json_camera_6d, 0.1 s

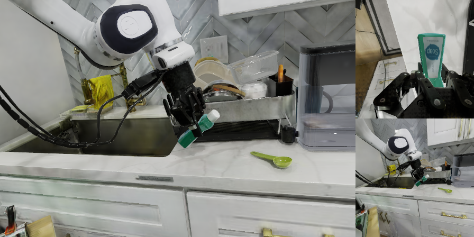R 57 24 563, 41 88 26, 43 -44 79, 37. Camera 312, -13 -94 -32
{"arm": {"position": [0.057, 0.024, 0.563], "rotation": [-0.807, 0.209, 0.553, 0.429, -0.437, 0.791], "gripper": 0.037}}

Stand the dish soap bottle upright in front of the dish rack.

{"arm": {"position": [0.067, 0.020, 0.561], "rotation": [-0.753, 0.362, 0.550, 0.383, -0.439, 0.813], "gripper": 0.000}}
